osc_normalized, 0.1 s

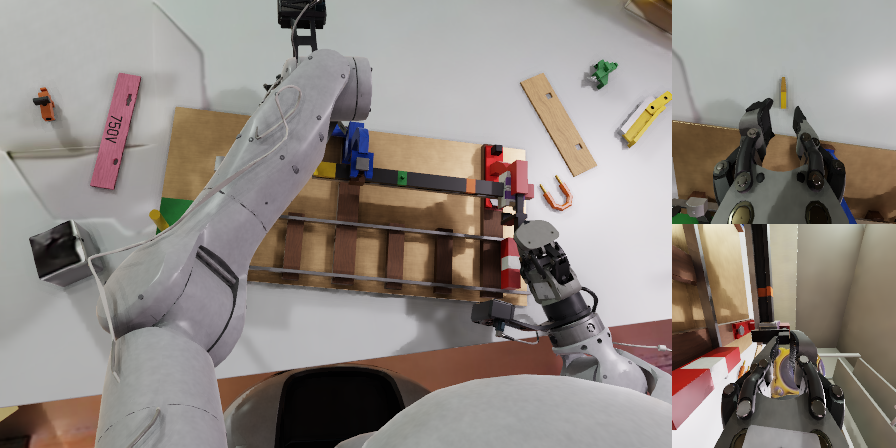R 329 -195 118, 92 39 1, 0 -2 100, 14. L 589 119 53, 50 2 -87, 5 -100 0, 26. Camera 155 195 868, 23 -14 -96, -3 -99 14

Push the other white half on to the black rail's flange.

[0.011, 0.000, 0.001, 0.000, 0.000, 0.000, 0.82, 0.000, 0.000, 0.000, 0.000, 0.000, 0.000, 0.59]
